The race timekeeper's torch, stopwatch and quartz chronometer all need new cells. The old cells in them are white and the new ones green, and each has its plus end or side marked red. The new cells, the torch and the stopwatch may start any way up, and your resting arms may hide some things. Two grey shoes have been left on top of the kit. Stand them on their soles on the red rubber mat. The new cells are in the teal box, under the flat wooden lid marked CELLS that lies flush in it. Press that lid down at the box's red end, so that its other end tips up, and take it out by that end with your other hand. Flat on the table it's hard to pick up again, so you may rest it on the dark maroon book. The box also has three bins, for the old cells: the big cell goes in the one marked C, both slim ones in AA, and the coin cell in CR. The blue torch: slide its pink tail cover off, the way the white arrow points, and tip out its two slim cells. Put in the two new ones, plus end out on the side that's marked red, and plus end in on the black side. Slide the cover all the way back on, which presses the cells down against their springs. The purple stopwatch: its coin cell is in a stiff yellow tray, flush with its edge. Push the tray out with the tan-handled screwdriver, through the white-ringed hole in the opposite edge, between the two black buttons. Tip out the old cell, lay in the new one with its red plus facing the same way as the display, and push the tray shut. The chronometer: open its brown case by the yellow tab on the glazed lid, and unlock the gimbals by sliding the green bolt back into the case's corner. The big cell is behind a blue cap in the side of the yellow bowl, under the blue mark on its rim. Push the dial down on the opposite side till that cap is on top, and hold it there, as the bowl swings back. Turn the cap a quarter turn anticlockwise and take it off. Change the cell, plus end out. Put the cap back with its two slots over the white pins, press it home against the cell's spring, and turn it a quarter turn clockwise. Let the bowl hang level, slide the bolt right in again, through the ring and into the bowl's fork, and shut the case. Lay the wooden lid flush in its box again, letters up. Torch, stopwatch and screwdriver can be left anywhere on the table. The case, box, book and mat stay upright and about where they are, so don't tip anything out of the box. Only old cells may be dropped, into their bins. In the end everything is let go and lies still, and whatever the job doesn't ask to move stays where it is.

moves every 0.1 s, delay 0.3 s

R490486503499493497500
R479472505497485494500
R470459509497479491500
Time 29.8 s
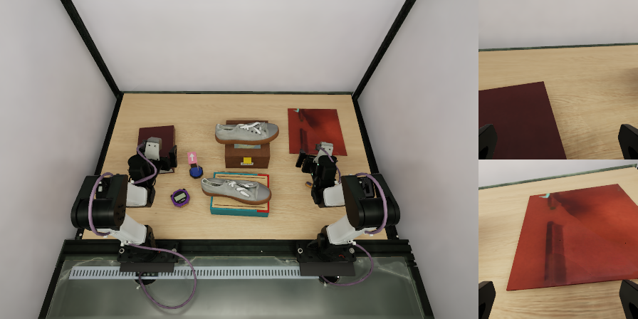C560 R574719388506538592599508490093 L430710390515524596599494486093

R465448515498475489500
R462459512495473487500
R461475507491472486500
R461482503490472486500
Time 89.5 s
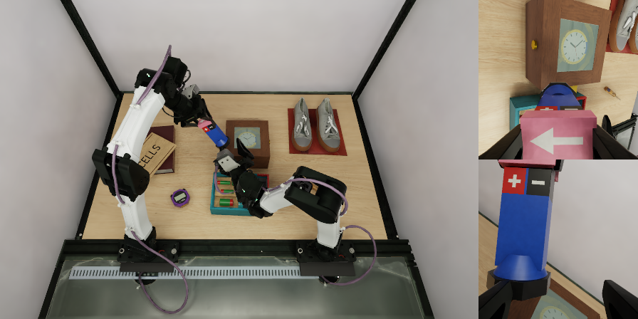C560 R492689376476490597579441514067 L476676389548587512586451513048

R498498499 L513495502503496496490
R498498500 L513489500505497496490
R498498500 L513484500507498495490
R499498500 L511482500507498495490
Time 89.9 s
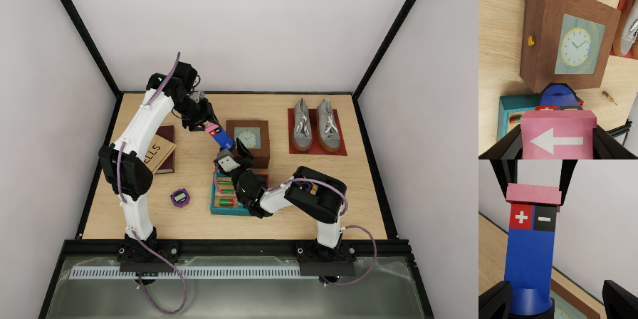C560 R492689376476490597579441514067 L479682389547588510586452521048

R499497500 L510479500508498494490
R499497500 L510476500508499494490
R499497500 L508475501509499494490
R500497500 L507474502509500494490
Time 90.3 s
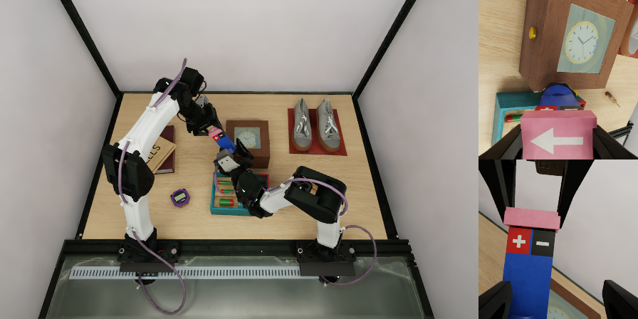C560 R492689376475491596579441515067 L482685387545589508586454524048

R500497501 L505475503509500494490
R500497501 L504474504509500494490
R499498500 L504474504509500495490
L504474504509500495490
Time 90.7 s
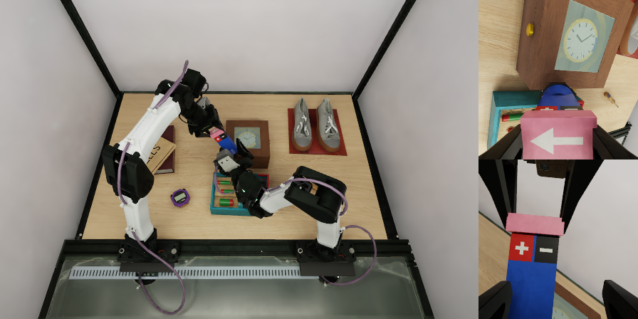C560 R492689376475490596579441515067 L483685386546588509585454524048

L504476503508501495490
L503481503506501496490
L503489503504501497490
L503496503
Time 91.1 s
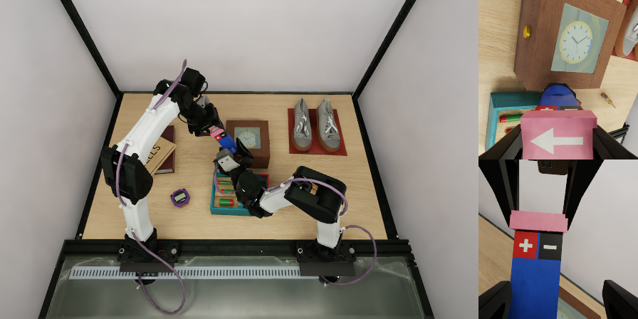C560 R492688376475490596580441514067 L483681387548587513584451523048

L503498503
L503498502
L502499501
L502499501
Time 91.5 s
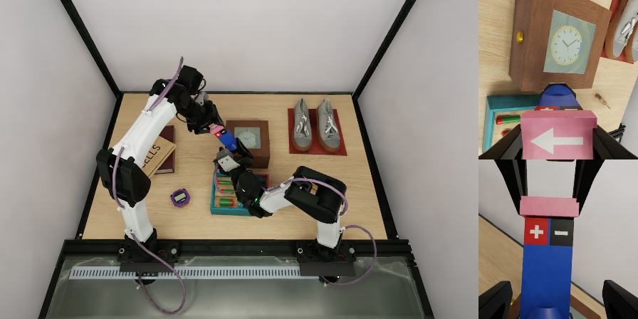C560 R492688376475490596580442514067 L483679387549586516583449521048

hold
hold
L500502500
L500503500
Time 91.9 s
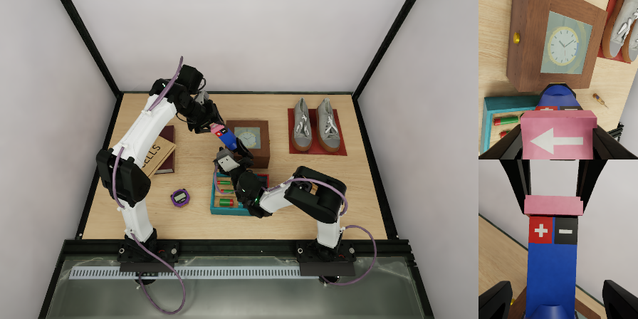C560 R492688376475490596580441514067 L484678387550585516583447520048

L500503500
L500503500
L500503500
L500503500
L500503500
L499503500
L500503500
R497498509 L500503500
R494496515 L500503500
R492496519500501500500 L500503500
R495501516 L500503500
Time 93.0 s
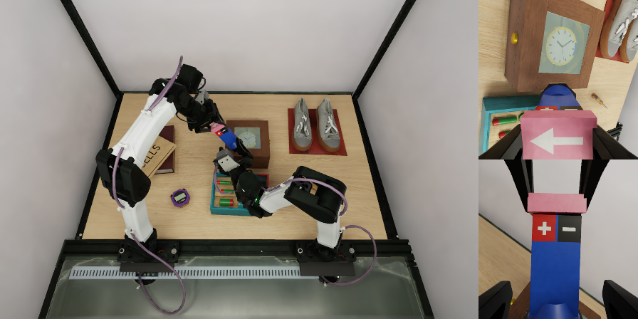C560 R492688376475490596580442514067 L484678387550585516583447520048

R495505513498500498500 L499502500
R495507511497499497500
R495505511498499498500
R495504512498499498500
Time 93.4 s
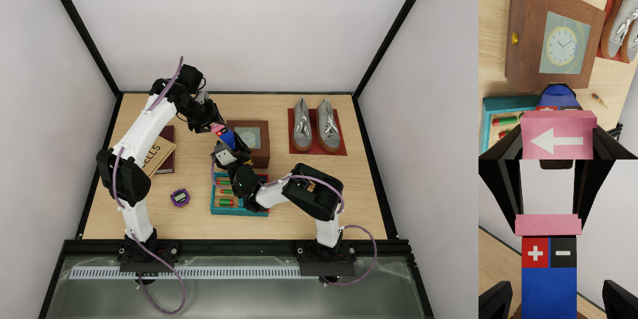C560 R490685381477487597582444512067 L484678388550585516583447520048

R496505511498499498500
R495506511497499498500
R496505510498499498500
R496506508498499498500
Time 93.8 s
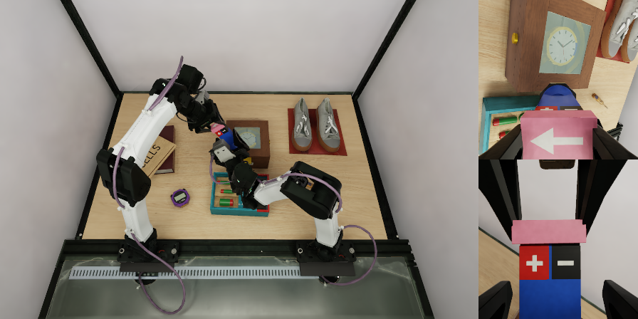C560 R489685384478487597582444512067 L484678388550585516583447520048

R498507505498499497500
R499507503498499497500
R499506502498499498500
R499505502498499498500
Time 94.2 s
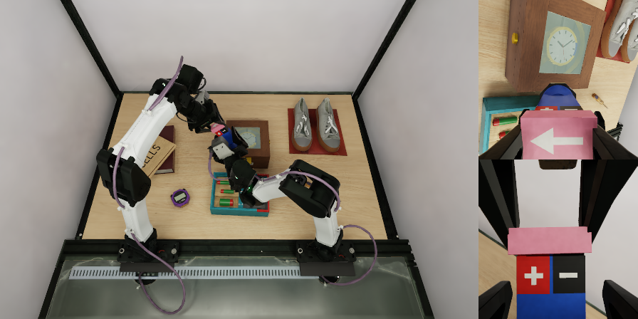C560 R488685386478488597582444512067 L484678388550585516583447520048

R500505502498499498500
R500504502
R500503502
hold
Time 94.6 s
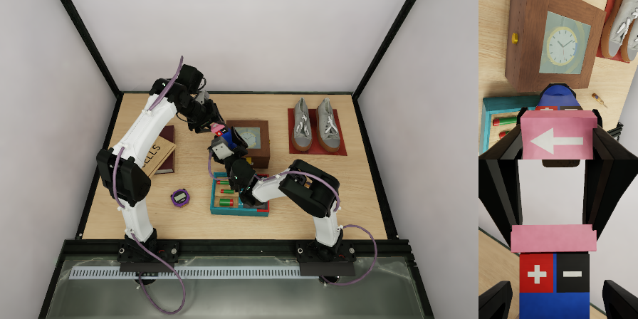C560 R487685386477488597581443513067 L484678388550585516583447520048

hold
hold
R501498499
R501498499
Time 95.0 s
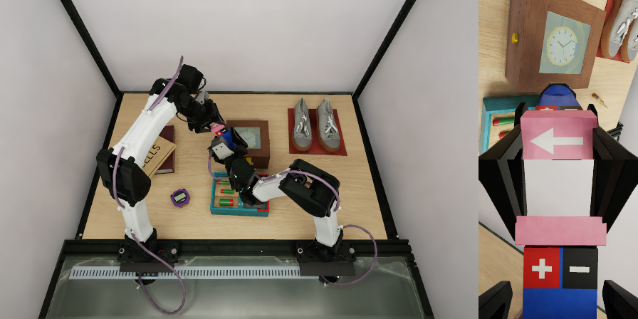C560 R487687386476490597581442514067 L484678388550585516583447520048

R501498499
R501498499
R501498500
R501498499
R500498499
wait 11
R501498500500500500460
R501498500500500500460
R501499500500500500460
R500499500500500500460
R500499500500500500460
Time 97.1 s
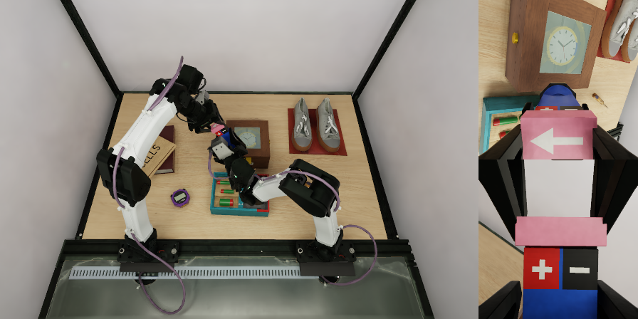C560 R488687386477490597581443514042 L484679387550585515583448520049

R500499500500500500460
hold
hold
hold
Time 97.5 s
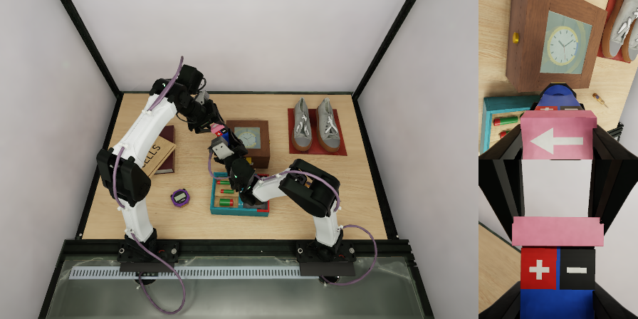C560 R488687386477490597581443514043 L484679387550585515583448520049

hold
L501500500500500500518
L501500500500500500518
L500500500500500500518
R500497499
R500495499
R501494500
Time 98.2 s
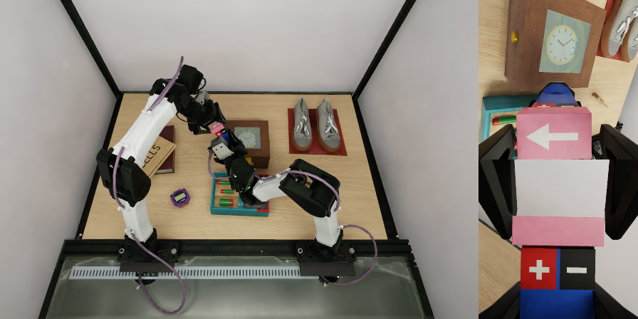C560 R487688386477492597580441514043 L484678387551585515582447520065

R501494500
R501495500 L491488504
R500495499 L482476506
R500495499 L484476505
R510498496496496506490 L486486503
R520502492491491509490 L491501496496500502500
R528504488486487513490 L506507491501507501500
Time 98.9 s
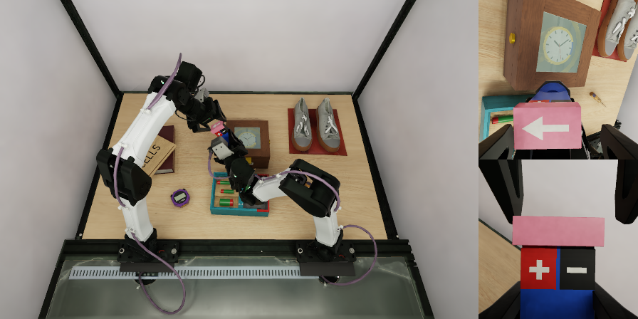C560 R488687386477491597581442514043 L482672389551584518582446518066

R532508488483485514490 L516507489508512499500
R529515489481483514490 L526507486514517498500
R524524487479481512490 L532499485520520496500
R522529485478480511490 L536487488525521494500
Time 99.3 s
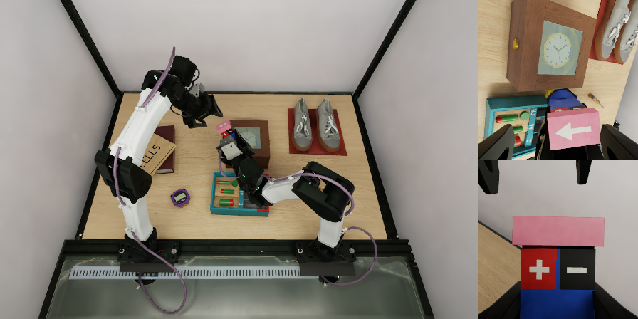C560 R496682383471493595586455523043 L481674389551585517583447517066

R521529484477480512490 L535484491527521493500
R522526483477480513490 L535487493526521493500
R522525482477479513490 L534491493526521493500
R512524486482484509490 L525491497520515494500
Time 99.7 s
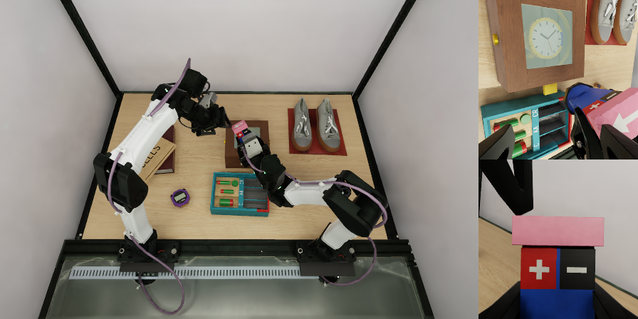C560 R507683380457501590587473541043 L491676382556581519583445493066

R509525485483484508490 L523490497519514495500
R506525485483485506490 L521487498518513495500
R510525485483485506490 L521489496518513495500
R510519490487490504490 L517490495514510496500
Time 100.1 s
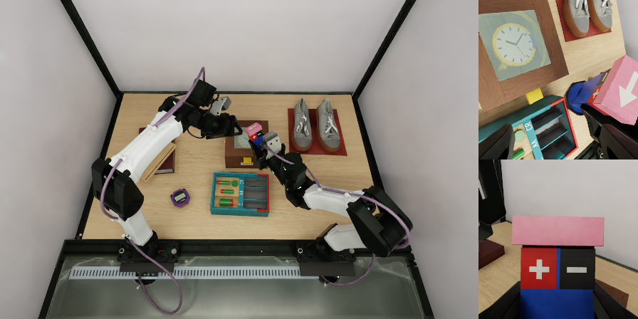C560 R515683378446505584583491554043 L499677380562576522578445470066

R502517492490492503490 L515489496512509496484
R496519493492494500490 L513488497511508496484
R497521494493496499490 L512490496511508496490
R498520496494497498490 L511492495510508496500
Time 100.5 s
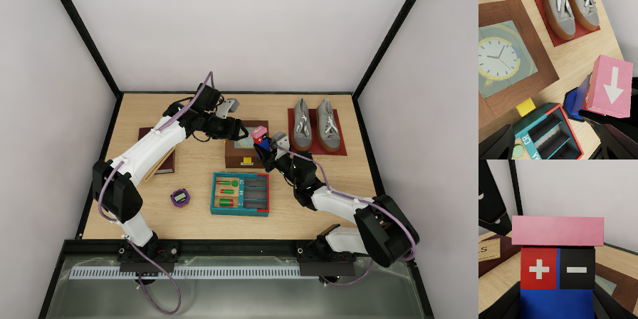C560 R519684375438508578578502562043 L504677378566572523573447457061

R499519497494498497490 L511491494510508496500
R499516498495499498490 L511490495510507496500
R499513500496500498490 L510489495510507497500
R500510501497500498490 L508489496508505497500
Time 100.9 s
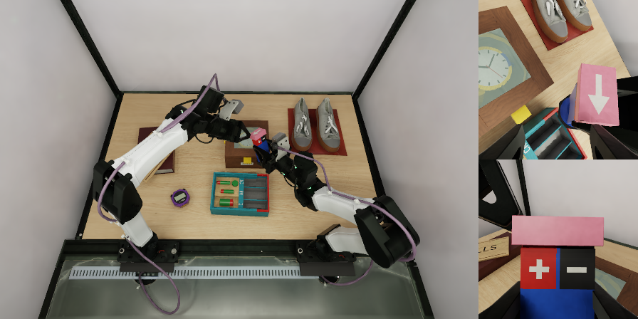C560 R518686374435510575576504565043 L507678378568569524569449449051

R500506501 L505490498506503497500
R500502501 L502491499505502497500
L502491498504502498500
R500498501 L501491498504502498500
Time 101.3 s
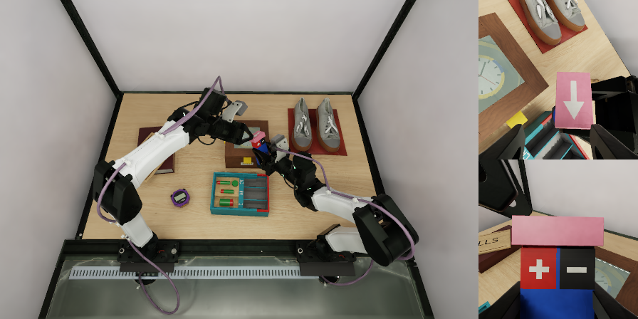C560 R518689373434514574575505566043 L509677377570567524566451444051

R500498501 L501491498503502498500
R500498501 L501491498503501498500
R500498500 L501493498
R500498500 L501497499
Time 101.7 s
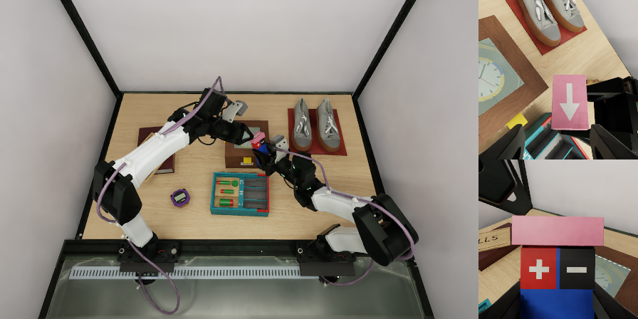C560 R518690373434514574575505566043 L509677377571567525566451443051

R500498500
R500498500 L500504500
R500498501 L500504500
R500498500 L500503501
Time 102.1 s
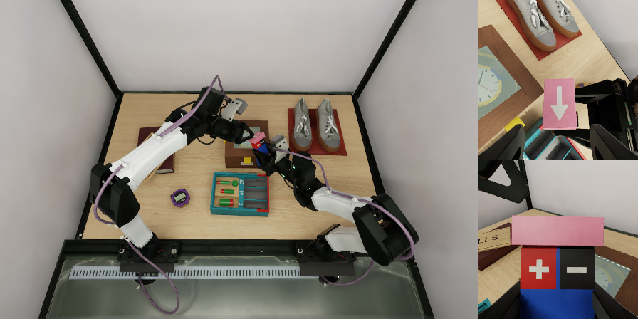C560 R518690373434514574575505566043 L509674376572564526564452441051

R500498500 L500502501
R500498500 L500502501
R500498501 L500502501
R500498501 L500502501
R500498500 L500502501
R500498500 L500502501
R500498500 L500502501
R500498500
R500498500 L500502501
R500498500
R500498500
R500498500
R500498500 L507506502
R500498500 L512510503499500500500
L515512505498500499500
L512508504
L510504505
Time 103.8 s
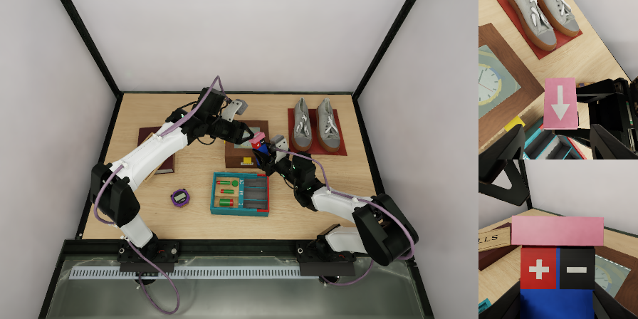C560 R518690373434514574575505566042 L510676376572565525564452441051

L509501504
L510502504
L510504504
L509504504499498499500
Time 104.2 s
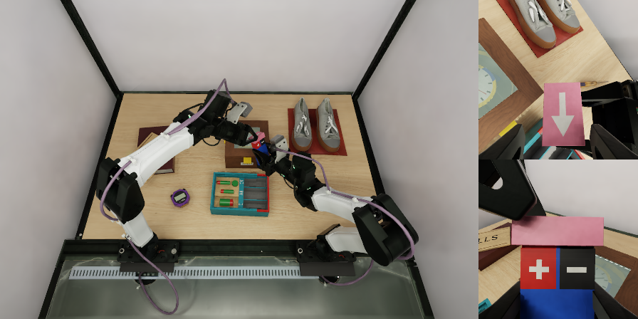C560 R518690373434514574575505566042 L513679377572565523564451441051

L509503505
L507501505
L505499504
L503496504501498498500
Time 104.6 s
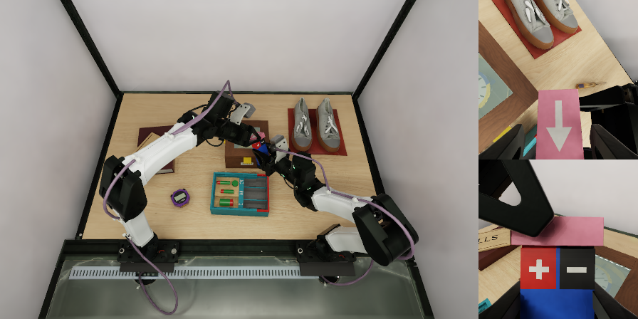C560 R518689373434514574575505566042 L516681377572565522563450441051

L502494504501498498500
L502494504501498498500
L501495503
L501496502
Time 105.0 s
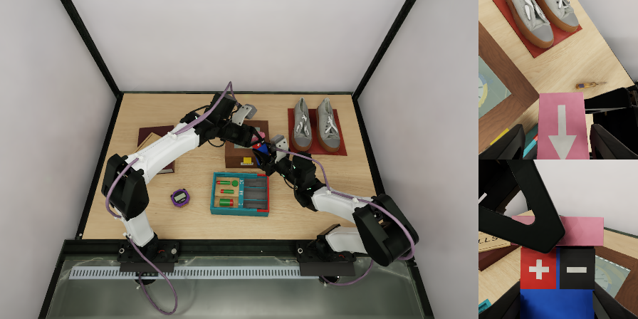C560 R518689373434514574575505566042 L517682378573565522563450441051

L500497502
L500497501
L500498501
hold
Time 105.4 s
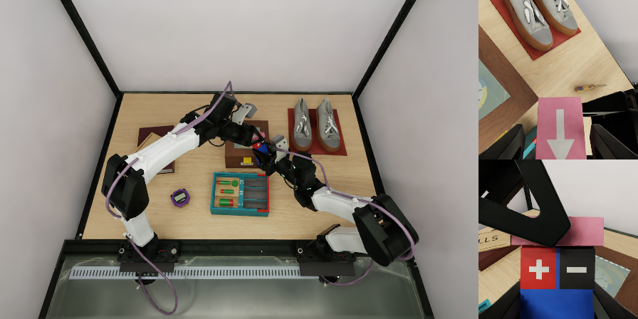C560 R518689373434514574575505566042 L517681378573564523563449442051

hold
hold
L500498500500500500460
L500499500500500500460
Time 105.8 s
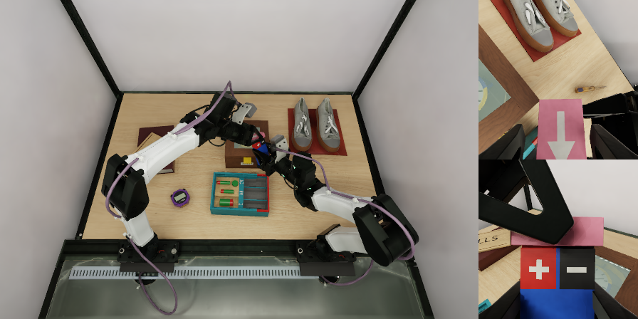C560 R518689373434514574575505566042 L517681378573564523564449442051

L500498500500500500464
L499499500500500500470
L499499500500500500470
L499499500500500500470
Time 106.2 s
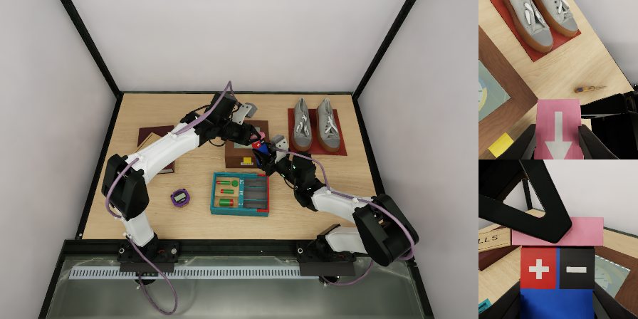C560 R518689373434514574575505566042 L517681378573564523563449442031

R508502507499506501490 L496503495498500502490
R516504513498511500490 L494507490495501504490
R518505515498512500490 L491509487493498506490
R521506517498514500490 L488510484491496508490
R519505516498513501490 L487509483492499506490
R518504515498512501490 L485508482493502504490
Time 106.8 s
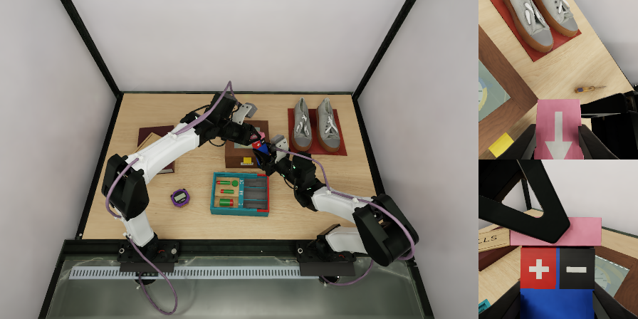C560 R518690374436515575576505564042 L517681378573565523564449442031

R517504514499511500490 L484508481494505501490
R516504513499511500490 L483507479495507500490
R515504512499510500490 L482507476494505501490
R512503510499508501490 L484506478494501503490
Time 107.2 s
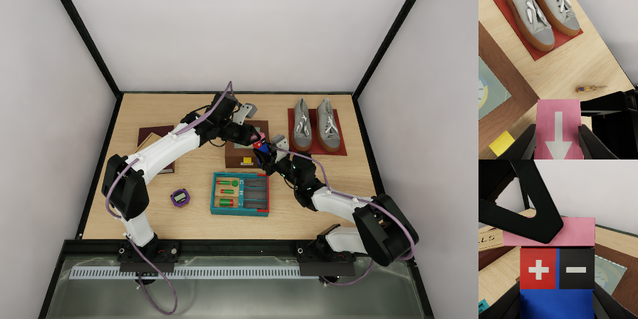C560 R518690374436515575576505564042 L517681378572565524565450443031

R506503506499504501490 L486506480495498504490
R502503502499501501490 L487505482495495505490
R498502499499499501490 L485504485498498502490
R495501496500497501490 L486501487500501499490
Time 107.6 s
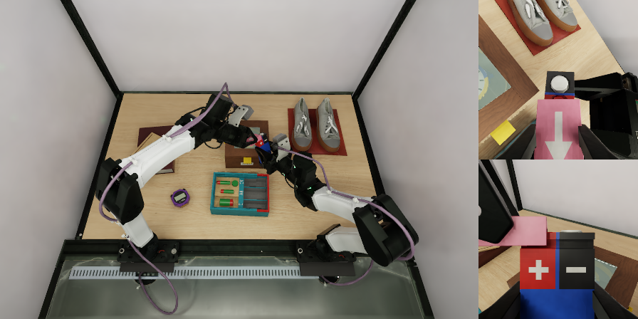C560 R520690376439515578579504561042 L513680375572565522564449443031

R492500494500495501490 L485501488501502498490
R490500493500494501490 L487498490503502497490
R492500494500494501490 L490496494503502497490
R493500495501495501490 L491496494503502497490
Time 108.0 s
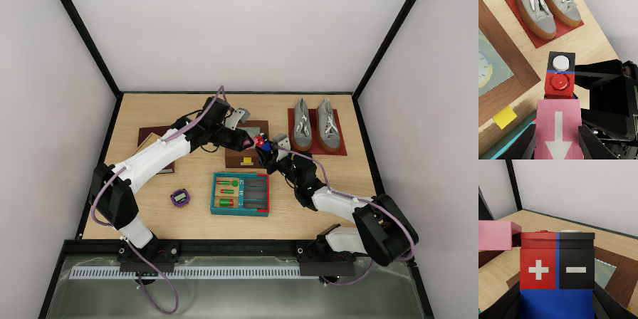C560 R520690375439515578579505561042 L510681371571567523566449445031

R495500496501497501490 L492497494502503498490
R496500497 L491500492501503499490
R497502498 L490500491501503499490
R497503498 L490501491
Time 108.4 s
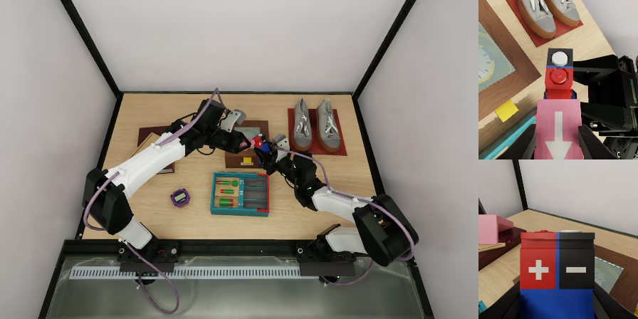C560 R519689374436514576577505564042 L508679370572565525565449444031

R498503499 L492502492
R499505499 L494503494
R500506499 L495504495
R500507499 L495505495
